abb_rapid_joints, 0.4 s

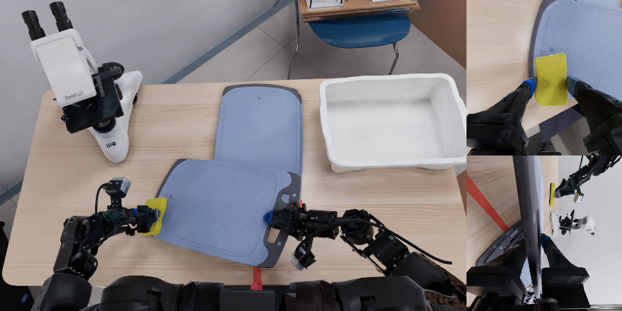R joints 6 45 -44 87 -65 -8 39, 213 -30 140, 21 89 -41, 16 38 91, 7. L joints 9 -51 7 76 -70 -23 45, 248 261 84, 39 -43 -82, -15 -90 41, 51. Camera -3 1 994, 40 5 -91, -1 -100 -6
T_ROB_R: MoveAbsJ [5.7,45.1,-43.9,87.2,-65.3,-7.8,38.8], vmax, fine, tool0;
T_ROB_R: g_MoveTo 7.1;
T_ROB_L: MoveAbsJ [8.6,-50.7,7.2,76.0,-70.5,-23.3,45.5], vmax, fine, tool0;
T_ROB_L: g_MoveTo 50.8;

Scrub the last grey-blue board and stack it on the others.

T_ROB_R: MoveAbsJ [5.7,45.1,-43.9,87.2,-65.4,-7.9,38.8], vmax, fine, tool0;
T_ROB_R: g_MoveTo 0.0;
T_ROB_L: MoveAbsJ [9.9,-50.6,2.7,75.3,-70.1,-25.9,47.5], vmax, fine, tool0;
T_ROB_L: g_MoveTo 10.0;
